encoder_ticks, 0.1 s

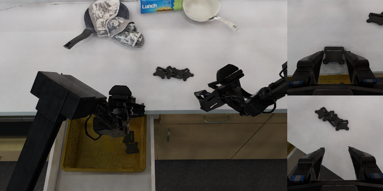R joints 5 41 34 -37 -39 10, 454 -186 67, 67 41 -62, 53 -84 1, 58. L joints -34 51 26 -40 -49 13, 450 98 28, 84 -1 -54, -4 -100 -5, 48. Camera -15 15 845, 50 1 -87, -1 -100 -2
2105,2510,2440,1625,1602,2166,58,1659,2626,2342,1590,1495,2197,48

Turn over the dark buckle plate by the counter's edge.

2105,2510,2440,1625,1602,2166,59,1742,2566,2414,1837,1501,2134,32
